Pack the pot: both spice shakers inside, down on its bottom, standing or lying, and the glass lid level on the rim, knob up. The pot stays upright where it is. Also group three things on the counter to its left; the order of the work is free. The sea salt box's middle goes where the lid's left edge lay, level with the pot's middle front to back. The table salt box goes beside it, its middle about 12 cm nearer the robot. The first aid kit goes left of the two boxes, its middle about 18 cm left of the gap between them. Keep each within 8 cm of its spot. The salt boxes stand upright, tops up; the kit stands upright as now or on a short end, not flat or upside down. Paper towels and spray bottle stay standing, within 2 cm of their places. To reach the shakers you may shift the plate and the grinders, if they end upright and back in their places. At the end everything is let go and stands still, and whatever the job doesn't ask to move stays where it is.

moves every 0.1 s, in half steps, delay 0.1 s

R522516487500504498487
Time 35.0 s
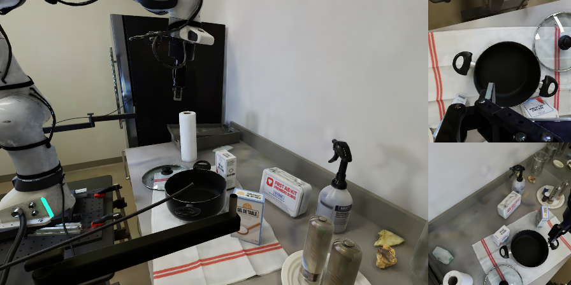C521 R466532427481598509482487598090e362457404

R544532473498508498487
R555542465497512496489
R568550457495516497500
R576552454495516495500
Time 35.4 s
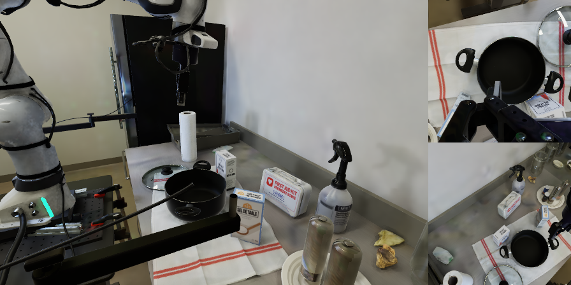C521 R471537423483598509486488598076e365458405

R582550453493518495500
R564534466495514497500
R566534466495516497500
R570534465495518495500
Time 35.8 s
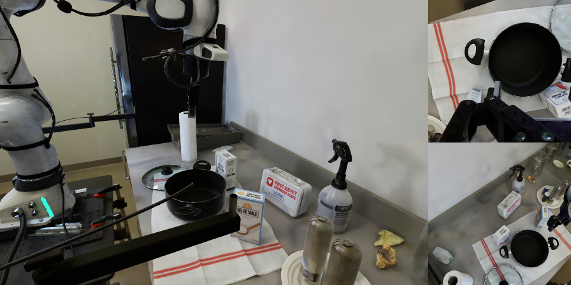C521 R480544418485598508492490599076e373459406

R579540460493522493500
R562530468495518495500
R566534466495518497500
R570538465495520495500
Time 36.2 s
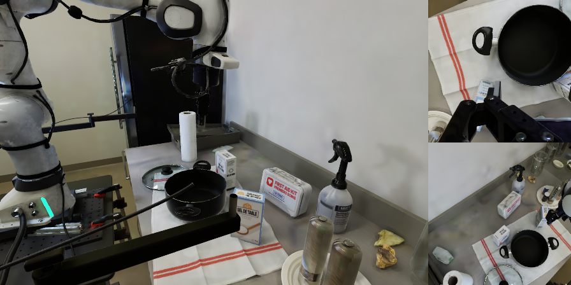C521 R488550413488599507500493600076e379460407

R579544460495524493500
R562534470497518494500
R564538470497518496500
R570540469497520494500
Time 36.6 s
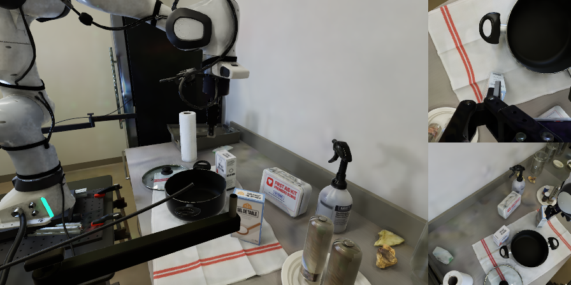C521 R496557408490599505508496600076e386463408

R580544464497524492500
R564534470497520494500
R564540470497520496500
R566546470497520494500
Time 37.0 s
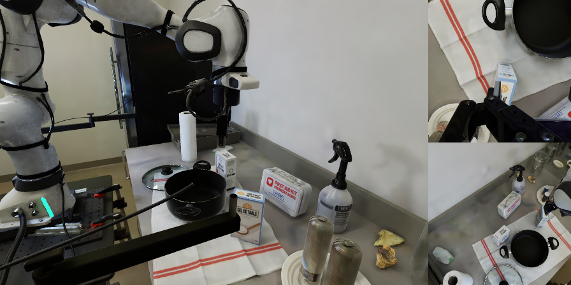C521 R504563403493600504517498599076e394466409

R576552464497522492500
R560542471497518494500
R558548471497516496500
R561554473497518494500
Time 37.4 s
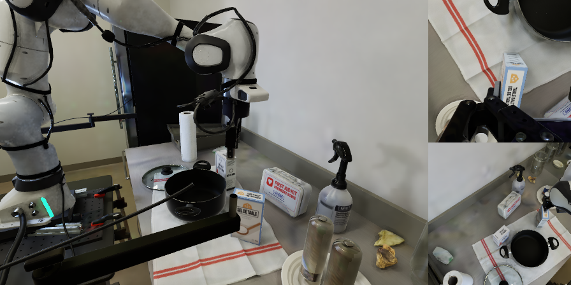C521 R512571399495600502524499597076e401470409

R563560472497518494500
R553550476497516494500
R544548481497514496500
R538542486499512496500
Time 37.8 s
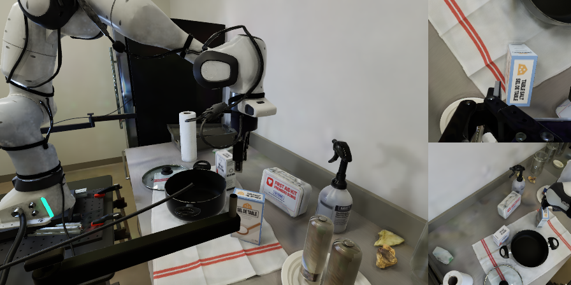C521 R518580395497600501530500595076e407474410

R533536489499510496500
R529530490499508496500
R527524490499508496500
R525520490499508496500
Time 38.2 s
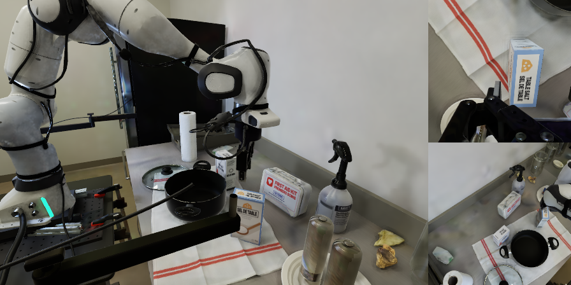C521 R520585394498600500533501594076e410477410

R523516491499508496500
R521514491501506496500
R519514493502506498500
R519514493502506498500
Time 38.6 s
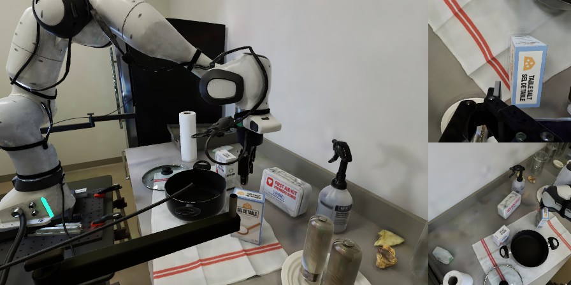C521 R521588393498600500535501594076e412479410

R517510493
R518506495
R516500496
R514498498
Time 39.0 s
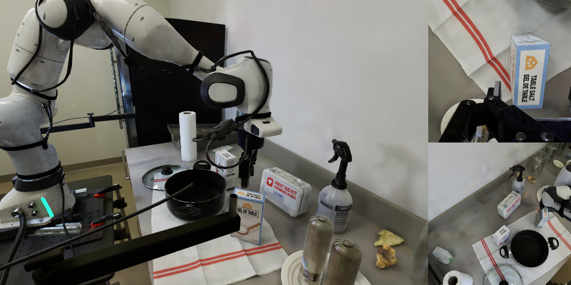C521 R522590393498600500535501594076e413480410

R514496498
R512496498
R510498497
R508500497
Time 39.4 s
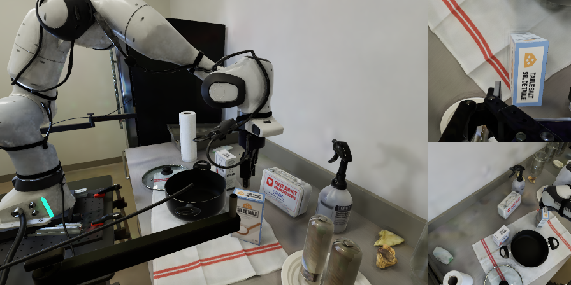C521 R523589393499600500536500593076e414480410

R504502497
hold
hold
hold
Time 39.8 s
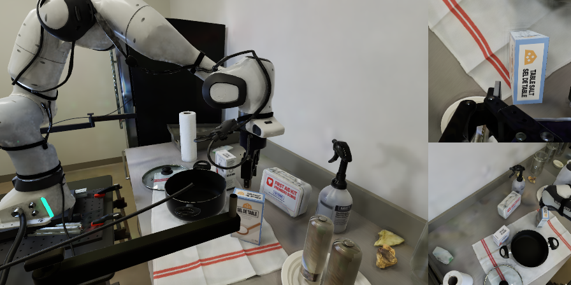C521 R524590392499600500537500593076e414481410

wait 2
R500520502
R501542504
R501564504
R499578504
R497582505
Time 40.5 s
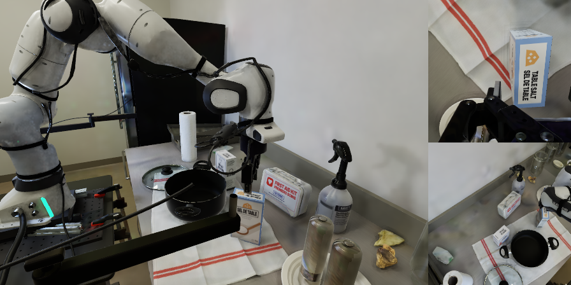C521 R525596392500600500538500593076e416483411

R495578507
R493568507
R493558507
R493538507
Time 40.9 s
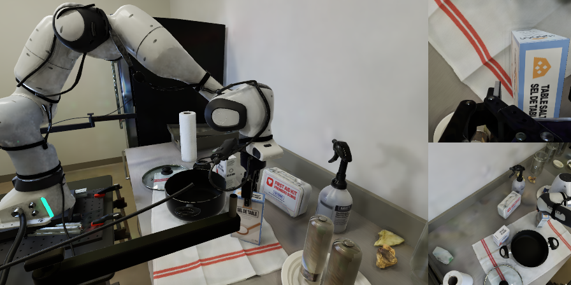C521 R525607392499600499538501592076e420488411

R493520507
R493506507502494500460
R493500507502494500460
R493498507502494500460
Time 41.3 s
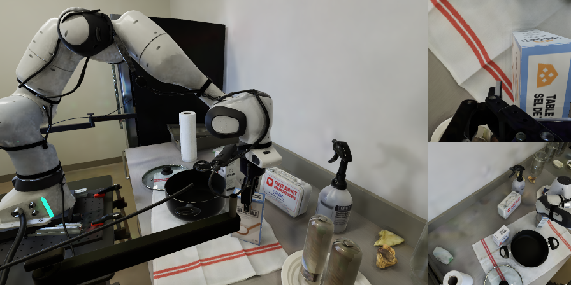C521 R525610392499600499538501592064e422489411

R493498505502496500460
R492498501502496500460
R490498501502498500460
R490500501500498500460
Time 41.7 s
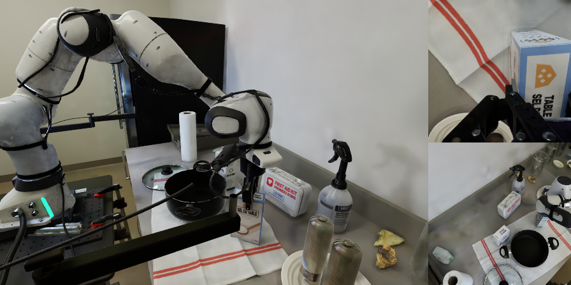C521 R525610393500600500537501593040e421489411

R490500503500498500461
R492490503500498500461
R492482503500500502461
R492468501
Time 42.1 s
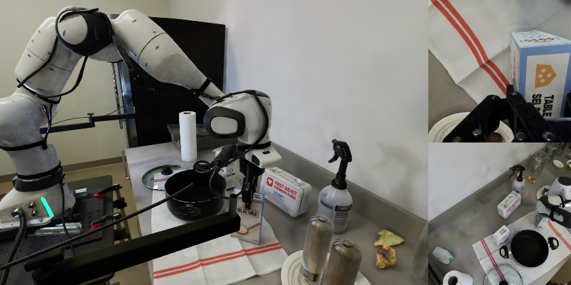C521 R525610393500600500536500593039e421488411

R494454501
R494438501
R498422500
R500414500
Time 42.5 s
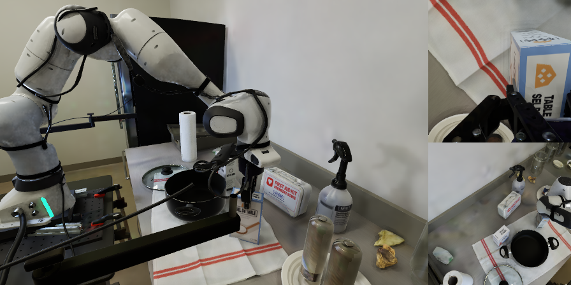C521 R524608393500600500536500593039e420487411

R500412498
R499426496
R499442494
R499456492
